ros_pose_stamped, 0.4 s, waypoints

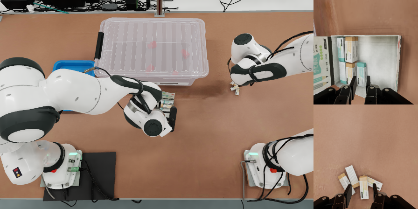R 411 -441 72, -10 -32 -94, -97 -17 16, 42. L 243 26 49, 47 -5 -88, -87 13 -47, 22. Camera -82 21 1040, 35 1 -94, 0 -100 -1
right_pose: {position: {x: 0.4106, y: -0.4412, z: 0.0720}, orientation: {x: 0.761, y: -0.626, z: 0.066, w: 0.157}}
right_gripper: {position: 0.0418}
left_pose: {position: {x: 0.2432, y: 0.0256, z: 0.0492}, orientation: {x: -0.635, y: 0.733, z: -0.177, w: 0.167}}
left_gripper: {position: 0.0215}

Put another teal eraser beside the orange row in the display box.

right_pose: {position: {x: 0.4106, y: -0.4412, z: 0.0720}, orientation: {x: 0.761, y: -0.627, z: 0.066, w: 0.156}}
right_gripper: {position: 0.0417}
left_pose: {position: {x: 0.2483, y: 0.0664, z: 0.0896}, orientation: {x: -0.657, y: 0.750, z: -0.057, w: 0.052}}
left_gripper: {position: 0.0214}
